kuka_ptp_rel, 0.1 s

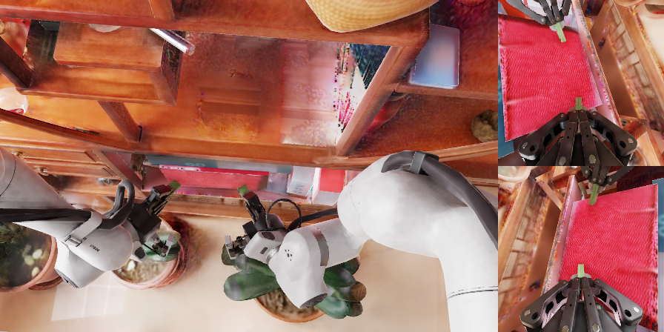R joints 2 100 21 -95 157 111 67, 433 22 71, 75 52 -41, 35 20 91, 0. L joints 29 95 -12 -104 -126 115 -64, 429 200 73, 74 -53 -41, -34 23 -91, 0. Camera 164 -16 1291, 27 2 -96, 9 -100 0

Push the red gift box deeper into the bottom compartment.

R: PTP_REL {A1 0.04, A2 -0.01, A3 0.21, A4 0.35, A5 0.43, A6 0.18, A7 -0.31}
R: GRIP(0.2)
L: PTP_REL {A1 -0.96, A2 -0.20, A3 0.13, A4 0.37, A5 -1.45, A6 -0.45, A7 -0.49}
L: GRIP(0.4)
